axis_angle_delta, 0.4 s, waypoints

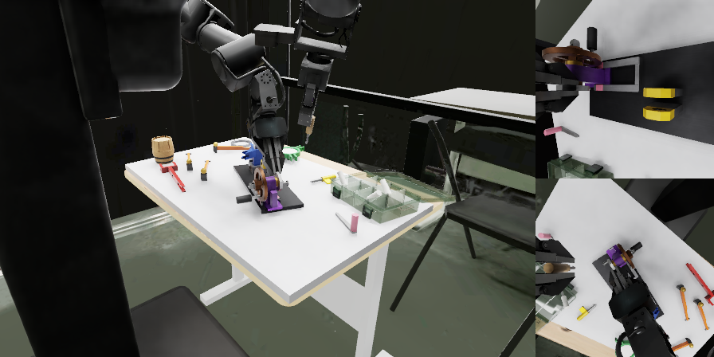R 236 -199 239, 8 29 -95, 80 56 23, 13. L 233 -105 94, -17 -47 -87, 93 -36 1, 8. Camera -279 -695 402, 59 71 -40, 77 -64 0

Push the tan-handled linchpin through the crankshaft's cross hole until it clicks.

right position: -7.2 8.4 -4.2; rotation: -0.50 -0.07 0.87 25.6; gripper: 0.0
left position: 0.0 0.0 0.0; rotation: 0.87 0.20 -0.46 0.1; gripper: 0.0
